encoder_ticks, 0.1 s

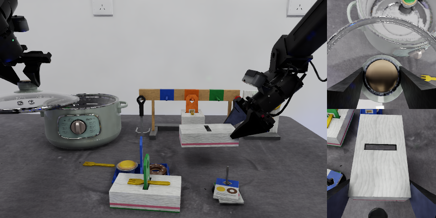R joints 2 114 82 -60 -48 -92, 358 -167 105, -4 75 -66, 100 5 0, 72. L joints 8 81 76 -48 6 8, 366 340 222, 60 -1 -80, -2 -100 -1, 46. Camera -224 -15 309, 97 3 -25, 3 -100 0
2071,3347,2985,1365,1499,1002,72,2138,2967,2908,1499,2112,2137,46

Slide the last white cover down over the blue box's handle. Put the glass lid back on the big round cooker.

2104,3306,2963,1391,1488,1058,31,2108,3017,2969,1531,2090,2103,0
